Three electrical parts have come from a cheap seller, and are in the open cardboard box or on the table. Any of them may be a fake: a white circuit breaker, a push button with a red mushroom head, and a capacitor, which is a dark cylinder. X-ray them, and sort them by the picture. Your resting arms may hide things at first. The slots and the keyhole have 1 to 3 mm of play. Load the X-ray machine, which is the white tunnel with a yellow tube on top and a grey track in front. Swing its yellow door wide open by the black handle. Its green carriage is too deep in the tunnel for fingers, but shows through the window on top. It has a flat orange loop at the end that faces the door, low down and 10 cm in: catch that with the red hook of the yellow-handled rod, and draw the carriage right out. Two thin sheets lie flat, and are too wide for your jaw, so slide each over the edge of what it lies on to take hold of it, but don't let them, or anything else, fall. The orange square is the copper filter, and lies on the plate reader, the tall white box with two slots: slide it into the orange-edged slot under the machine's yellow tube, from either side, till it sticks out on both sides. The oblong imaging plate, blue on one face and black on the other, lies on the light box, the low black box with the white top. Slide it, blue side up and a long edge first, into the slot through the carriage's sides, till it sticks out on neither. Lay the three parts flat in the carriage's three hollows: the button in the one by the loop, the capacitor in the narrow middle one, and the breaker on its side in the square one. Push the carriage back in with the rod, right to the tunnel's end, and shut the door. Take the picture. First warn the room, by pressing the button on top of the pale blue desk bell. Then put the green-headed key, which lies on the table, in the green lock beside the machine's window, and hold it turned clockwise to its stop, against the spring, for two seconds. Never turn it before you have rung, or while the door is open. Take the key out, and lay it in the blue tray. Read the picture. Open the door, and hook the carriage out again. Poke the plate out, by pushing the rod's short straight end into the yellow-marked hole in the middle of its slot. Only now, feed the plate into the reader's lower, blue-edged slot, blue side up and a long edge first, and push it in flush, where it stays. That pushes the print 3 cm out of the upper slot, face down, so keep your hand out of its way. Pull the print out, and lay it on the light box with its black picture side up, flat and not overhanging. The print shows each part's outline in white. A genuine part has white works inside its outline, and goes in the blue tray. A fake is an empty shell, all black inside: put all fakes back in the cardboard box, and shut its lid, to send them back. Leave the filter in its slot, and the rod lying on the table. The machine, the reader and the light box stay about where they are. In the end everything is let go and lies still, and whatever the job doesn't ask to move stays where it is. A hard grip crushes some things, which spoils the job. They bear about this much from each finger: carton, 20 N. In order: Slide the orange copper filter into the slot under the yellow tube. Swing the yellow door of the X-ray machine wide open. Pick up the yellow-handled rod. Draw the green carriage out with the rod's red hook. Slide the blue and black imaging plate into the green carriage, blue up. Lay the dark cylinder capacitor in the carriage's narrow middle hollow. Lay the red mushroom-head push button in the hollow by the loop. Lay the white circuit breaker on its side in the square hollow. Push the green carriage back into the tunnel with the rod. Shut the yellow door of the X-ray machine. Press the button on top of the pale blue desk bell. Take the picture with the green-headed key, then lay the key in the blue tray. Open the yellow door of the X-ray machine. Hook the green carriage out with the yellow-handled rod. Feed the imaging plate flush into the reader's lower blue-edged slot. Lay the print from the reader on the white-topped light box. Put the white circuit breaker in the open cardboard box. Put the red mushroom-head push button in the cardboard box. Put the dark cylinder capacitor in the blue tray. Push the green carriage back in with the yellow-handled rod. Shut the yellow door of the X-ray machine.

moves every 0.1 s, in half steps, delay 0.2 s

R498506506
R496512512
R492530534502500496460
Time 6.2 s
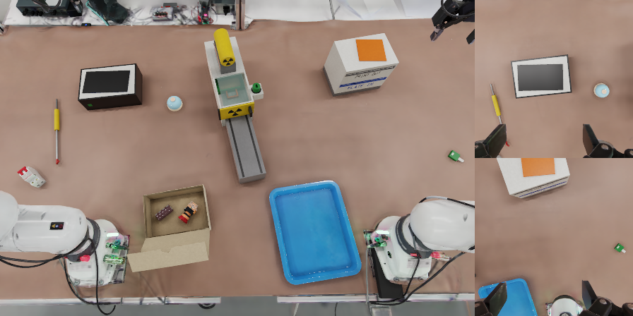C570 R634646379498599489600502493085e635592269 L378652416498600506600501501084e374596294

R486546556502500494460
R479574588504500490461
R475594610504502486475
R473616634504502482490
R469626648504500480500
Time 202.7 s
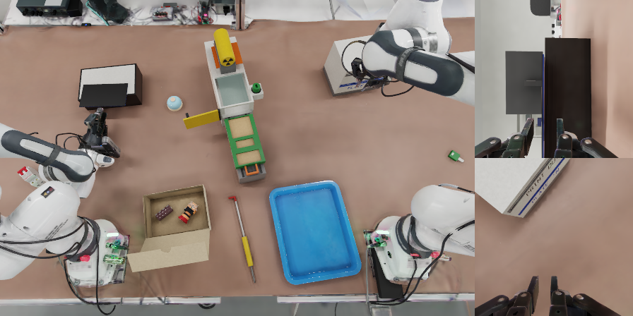C570 R602703386500600500579500439015e622594276 L364745391508507599502600493026e325626313

L498490498
L496492500
L498494500
hold
hold
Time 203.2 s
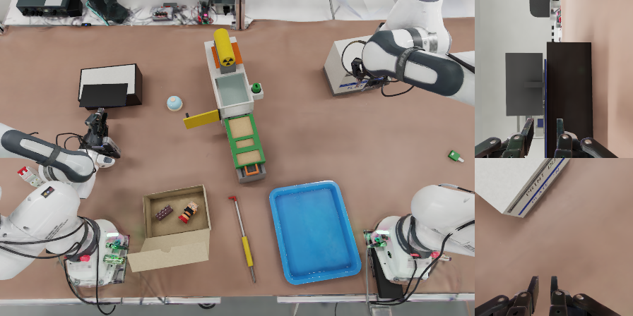C570 R602703386500600500579500439015e622594276 L365744391508507599500600493026e326624313

hold
hold
hold
L498502504
L496502508
L494500518502500500500
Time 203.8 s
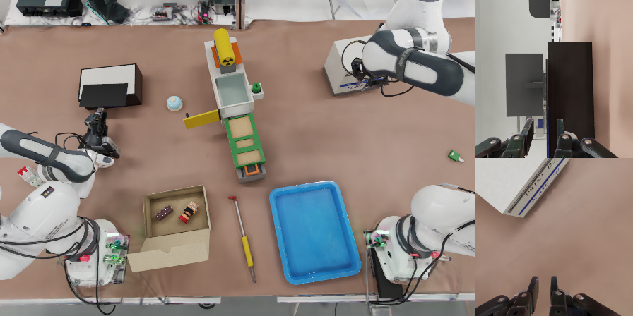C570 R602703386500600500579500439015e622594276 L365744391508507599500600493026e326623312

L492500526
L488498536504500500500
L488500544
L490502546504500500500
L494504548e490518510
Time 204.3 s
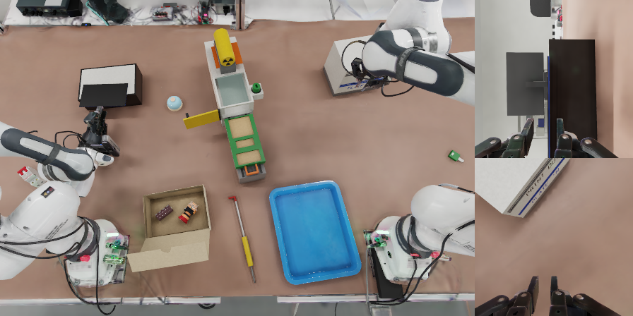C570 R602703386500600500579500439015e622594276 L364743394508506600500600494026e326623312

L500506544
L502510542
L500512534
L498514528
L498516520
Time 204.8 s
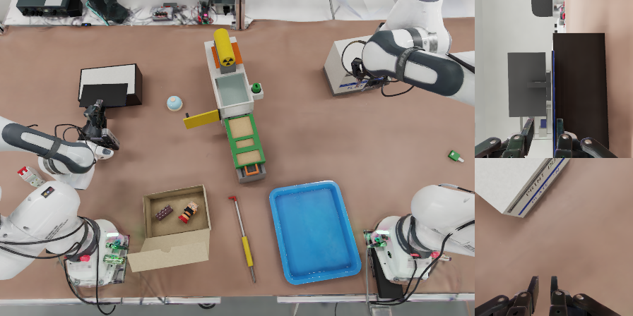C570 R602703386500600500579500439015e622594276 L363742400508505600500600495026e327623313

L498516516
L498516514
L498516514
L498516514
L498516512
L500516512
L500516508
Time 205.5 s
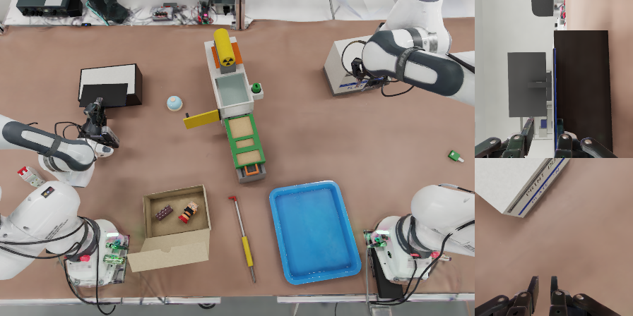C570 R602703386500600500579500439015e622594276 L363741401509505600500600495026e327624313

L502514504
L500510502
hold
hold
L498494496
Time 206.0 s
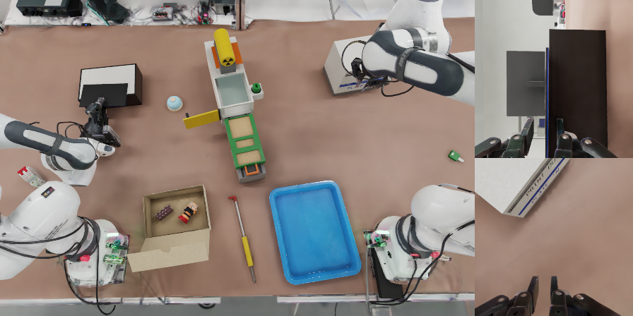C570 R602703386500600500579500439015e622594276 L363744403508505600502600495026e325626314

L498494496
L498494496
L498494496
L498494496
L498494496
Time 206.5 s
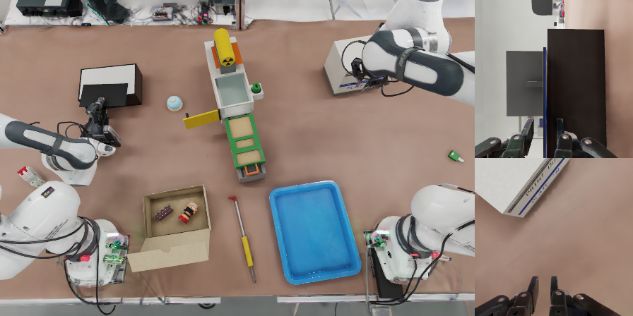C570 R602703386500600500579500439015e622594276 L363744403508505600501600495026e325627315

L498494496
L500494496
L500494496
L500494496
L500492496
L502490494
L502488494
L502486492
L500488494
L500490496e496494490
L500492498500500498474e494496490
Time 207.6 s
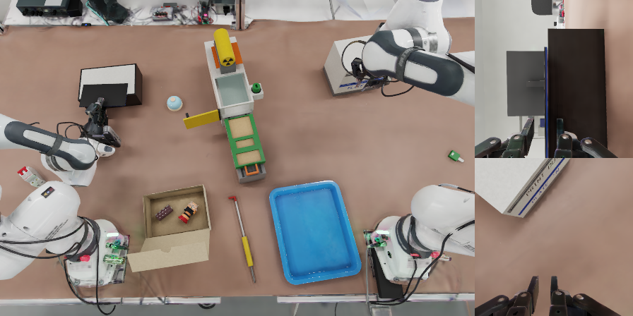C570 R602703386500600500579500439015e622594276 L363744402508505600500600495026e325626314

L500494498500500498474
L500494498500500498475
L500494498500500498491
L500496498
hold
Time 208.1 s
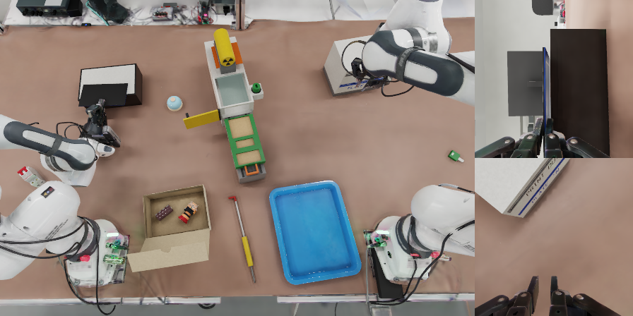C570 R602703386500600500579500439015e622594276 L363743402507504600500600495003e325625314

hold
hold
hold
hold
hold
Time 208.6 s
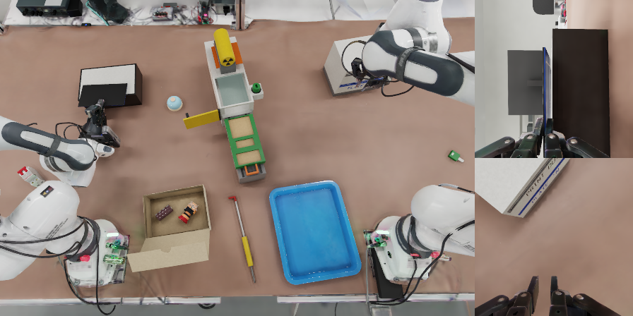C570 R602703386500600500579500439015e622594276 L363743401508505600501600495003e325625313

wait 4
L500498502
L500492502
L496478504502500502497
L492466508504500504497
L482442514508500512497
L472426520510500516497
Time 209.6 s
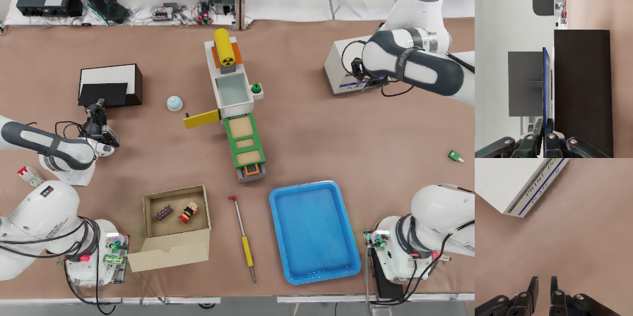C570 R602703386500600500579500439015e622594276 L363741403508504600500600496003e326623312

L470400526516502530497e546430454
L472380530520504542497e558422448
L494370530528508562497
L516368528532512576497
L548388520533514586497
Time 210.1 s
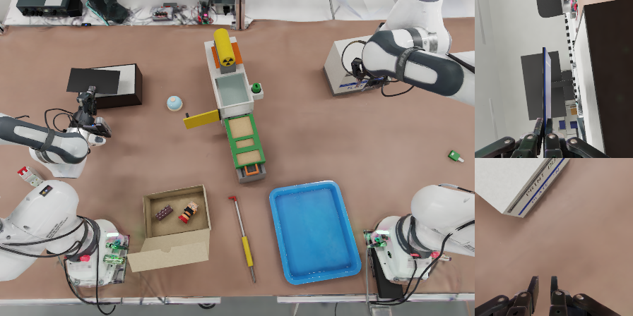C570 R602703386500600500579500439015e622594276 L359723409511494599480598508003e333614307

L572404514535514592497
L592426507537512592497
L602438503539512590497
L604450499542510584497
L602458495544508582497
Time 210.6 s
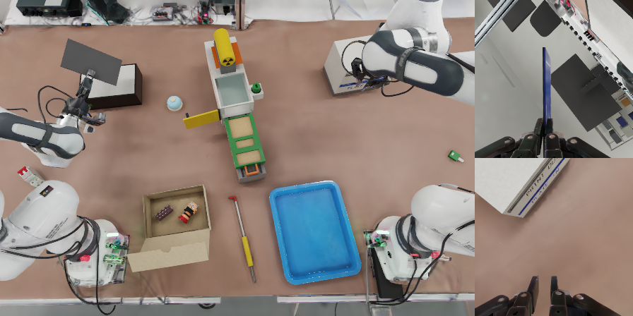C570 R602703386500600500579500439015e622594276 L371707412527486595431566530003e344606303

L596466491546506580497
L594470489546504578497
L590474485548504576497
L588476483550504574497
L586478479552504572497
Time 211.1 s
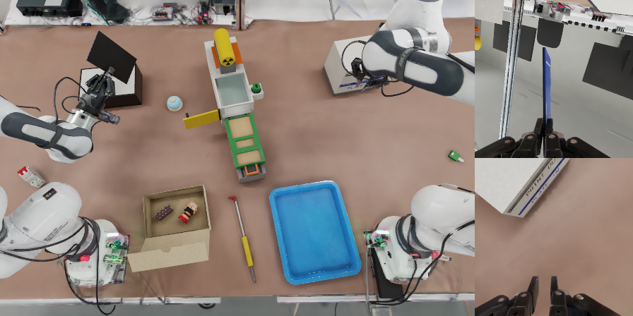C570 R602703386500600500579500439015e622594276 L391702411543481589412512545003e349605305

L584478478552502570497
L584480476554502568497
L586482475556502568497
L586484471560502566497
L584484466560502564497
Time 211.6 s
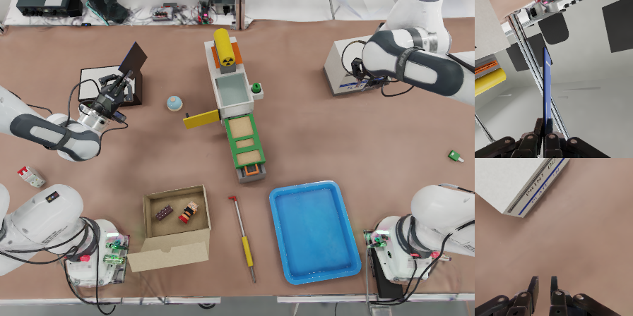C570 R602703386500600500579500439015e622594276 L409701406556479580421456543003e353605308

L586488461562504560497
L588492457562504558497
L592496447564506554497
L594502441564506550497
L600508425564508546497
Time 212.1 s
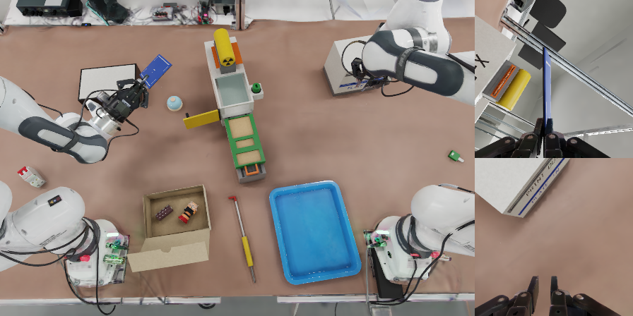C570 R602703386500600500579500439015e622594276 L427700397569478569452415521003e358605310

L605516415562510540497
L605526399552514532497
L605536387544518524497
L597542377530520512497
L591548371518522504497
